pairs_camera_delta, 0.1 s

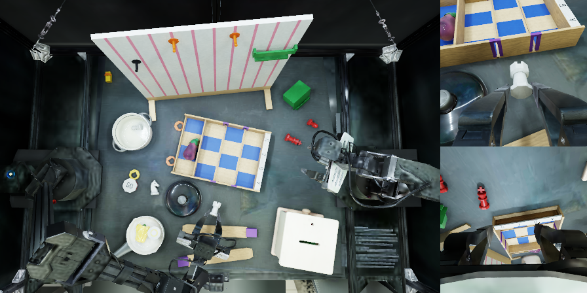R 254 37 726, -55 -6 83, -37 91 -18, 59. L -21 208 781, 30 -77 57, 94 34 -3, 22. Camera 855, 1 -11 -99

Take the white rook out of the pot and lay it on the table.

R: position x=+0 y=+0 z=+0 | L: position x=-2 y=+0 z=+19 rotation rx=+0.4 ry=-0.4 rz=-0.3 grip=-22
